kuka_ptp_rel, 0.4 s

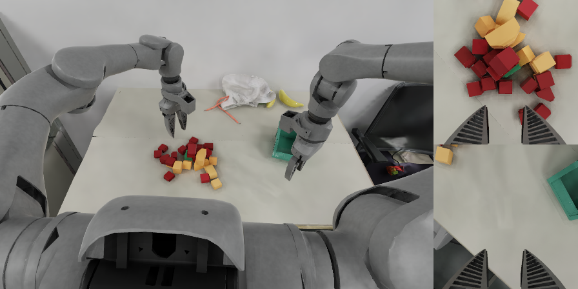R joints 49 -55 -143 -113 102 -68 4, 412 -295 162, 0 0 -100, 70 -71 0, 51. L joints -12 14 122 -46 -23 -12 -72, 624 126 117, 0 0 -100, -78 62 0, 51. Camera -86 -37 821, 67 0 -74, 4 -100 3

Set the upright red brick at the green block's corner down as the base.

R: PTP_REL {A1 -0.01, A2 0.10, A3 0.00, A4 0.05, A5 -0.01, A6 0.01, A7 0.09}
R: GRIP(51.6)
L: PTP_REL {A1 3.85, A2 -3.06, A3 -0.01, A4 7.56, A5 0.36, A6 -3.59, A7 0.27}
L: GRIP(41.5)
